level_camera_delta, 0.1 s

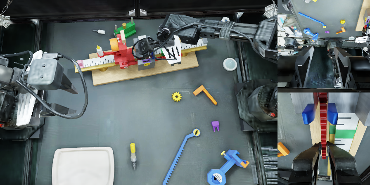R 128 804 375, 15 99 0, -19 3 98, 9. L -154 504 122, 63 77 -8, 2 9 100, 38. Camera 885, 0 96 27, 100 0 0

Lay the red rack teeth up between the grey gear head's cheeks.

R491498498500500500491 L500500500500500500501
